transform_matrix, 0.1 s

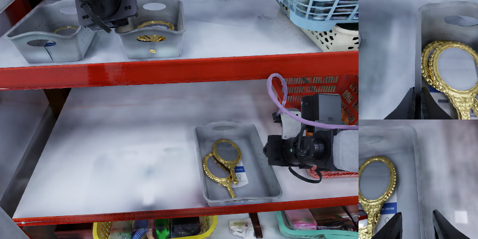R 329 -216 96, 64 16 -75, 9 -99 -13, 29. L 417 136 388, 76 -4 -65, 9 -98 16, 4. Camera -81 -11 566, 74 5 -67, 5 -100 -3
right matrix: 0.761 0.093 0.642 0.329 -0.013 -0.987 0.158 -0.216 0.649 -0.129 -0.750 0.096; gripper: 0.029
left matrix: 0.648 0.087 0.757 0.417 0.175 -0.984 -0.037 0.136 0.742 0.157 -0.652 0.388; gripper: 0.004

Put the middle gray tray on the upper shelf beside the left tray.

right matrix: 0.762 0.091 0.642 0.329 -0.014 -0.988 0.157 -0.216 0.648 -0.129 -0.751 0.096; gripper: 0.030
left matrix: 0.655 0.081 0.751 0.416 0.170 -0.985 -0.042 0.136 0.736 0.155 -0.659 0.387; gripper: 0.028
